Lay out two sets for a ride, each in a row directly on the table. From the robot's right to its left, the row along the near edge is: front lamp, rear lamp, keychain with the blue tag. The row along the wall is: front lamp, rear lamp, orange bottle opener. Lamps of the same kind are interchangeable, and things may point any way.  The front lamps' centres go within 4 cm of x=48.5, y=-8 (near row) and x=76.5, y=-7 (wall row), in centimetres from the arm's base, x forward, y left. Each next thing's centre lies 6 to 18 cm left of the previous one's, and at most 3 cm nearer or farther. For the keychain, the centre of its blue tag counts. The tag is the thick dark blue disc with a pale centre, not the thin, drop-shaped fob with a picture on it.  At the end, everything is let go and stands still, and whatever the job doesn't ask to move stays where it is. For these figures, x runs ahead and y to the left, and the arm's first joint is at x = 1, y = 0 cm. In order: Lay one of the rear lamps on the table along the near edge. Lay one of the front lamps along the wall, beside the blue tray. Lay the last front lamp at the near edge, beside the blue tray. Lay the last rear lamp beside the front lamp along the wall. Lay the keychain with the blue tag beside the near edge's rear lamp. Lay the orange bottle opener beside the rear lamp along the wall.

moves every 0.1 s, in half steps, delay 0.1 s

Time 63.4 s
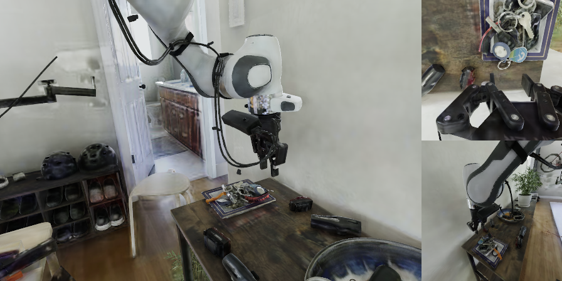C519 R537582408506600502462500593049e450462341

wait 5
R510518506502500496500
R519538512503500494500
R522558515506500490500
R524566518506500487500
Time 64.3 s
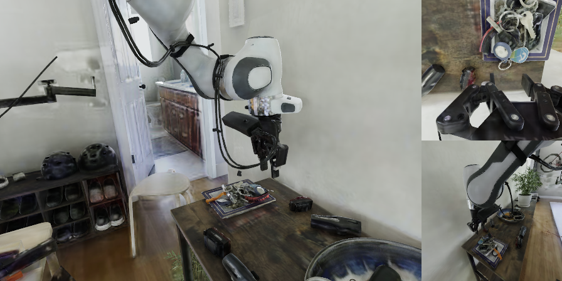C519 R538584408507600502462500593049e450463341

R522558515506500487500
R519550512503502489500
R515538510504502491500
R514530508502502492500
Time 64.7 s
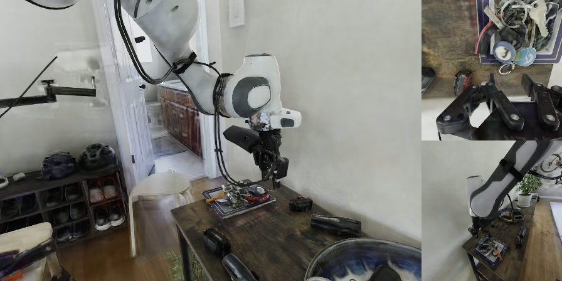C519 R539593409510599504462500592049e452468343

R512520509503502494500
R513518506503502494500
R513518506503502494500
R511518507503502494500
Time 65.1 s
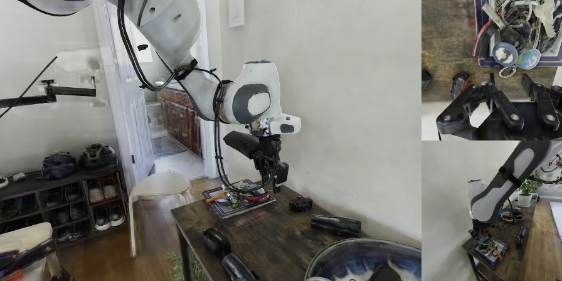C519 R539596409510599504461500592049e453470344

R506516503501502495500
R502512499501502495500
R500508500503502494500
R503504501503502494500
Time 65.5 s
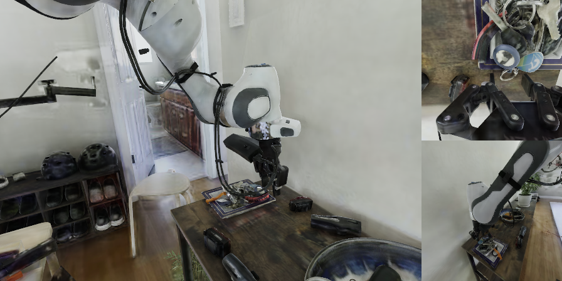C519 R539598409510599504461500592049e453471345

R500502500503502494500
R500502500501502495500
R500502500501502495500
R499502498501502495460
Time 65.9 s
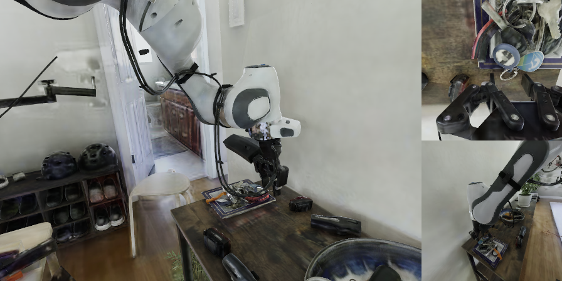C519 R539598409510599504461500592049e453471345

R499502498501502495460
R499502498501502495460
R498500497500502496465
R498498497499502498472
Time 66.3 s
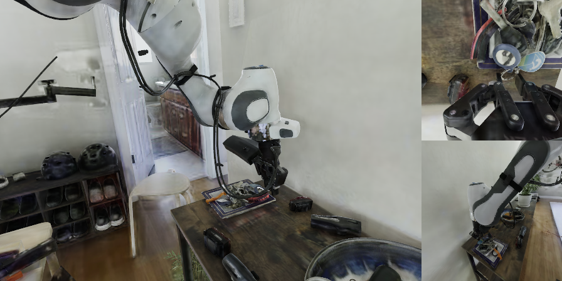C519 R540599409512599505462500592028e453471345

R495498496500502500472
R495498496498500501472
R495498496
R495498496
